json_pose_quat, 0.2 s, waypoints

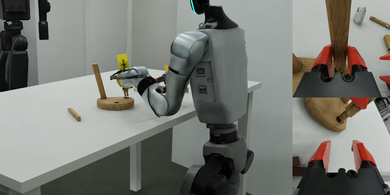R 274 -51 52, 76 55 -36, 62 -43 66, 32. L 344 10 85, 67 -69 -27, -68 -72 15, 19. Camera -548 1095 352, 57 -79 -23, -81 -59 1
{"right": {"position": [0.274, -0.051, 0.052], "rotation": [0.043, 0.629, 0.534, 0.563], "gripper": 0.032}, "left": {"position": [0.344, 0.010, 0.085], "rotation": [0.279, 0.757, -0.251, 0.535], "gripper": 0.019}}

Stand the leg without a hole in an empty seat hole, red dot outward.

{"right": {"rotation": [0.044, 0.629, 0.534, 0.563], "gripper": 0.033}, "left": {"position": [0.344, 0.011, 0.083], "gripper": 0.000}}
